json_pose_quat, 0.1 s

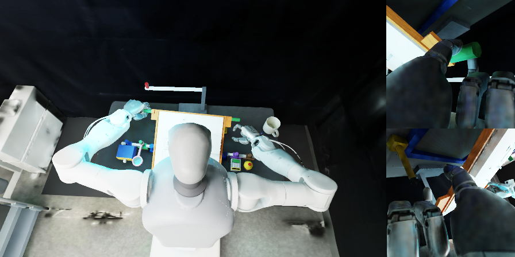R 396 -253 161, 25 52 -82, -97 16 -19, 38, tips -49 -73 200, -46 -121 200, -24 -78 97, -3 -79 92, 16 -86 81. L 514 275 212, 36 -29 -89, 91 -8 40, 17, tips -43 85 192, -43 113 193, -24 80 99, -4 81 93, 14 86 82. Camera -173 -13 1281, 47 1 -88, 2 -100 1
{"right": {"position": [0.396, -0.253, 0.161], "rotation": [0.279, -0.639, 0.708, 0.116], "gripper": 0.038, "thumb": [-0.049, -0.073, 0.200], "index": [-0.046, -0.121, 0.200], "middle": [-0.024, -0.078, 0.097], "ring": [-0.003, -0.079, 0.092], "little": [0.016, -0.086, 0.081]}, "left": {"position": [0.514, 0.275, 0.212], "rotation": [0.234, 0.735, 0.635, 0.042], "gripper": 0.017, "thumb": [-0.043, 0.085, 0.192], "index": [-0.043, 0.113, 0.193], "middle": [-0.024, 0.080, 0.099], "ring": [-0.004, 0.081, 0.093], "little": [0.014, 0.086, 0.082]}}

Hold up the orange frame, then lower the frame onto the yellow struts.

{"right": {"position": [0.399, -0.257, 0.207], "rotation": [0.273, -0.653, 0.705, 0.039], "gripper": 0.043, "thumb": [-0.050, -0.072, 0.200], "index": [-0.046, -0.122, 0.201]}, "left": {"rotation": [0.233, 0.735, 0.635, 0.041], "gripper": 0.000}}
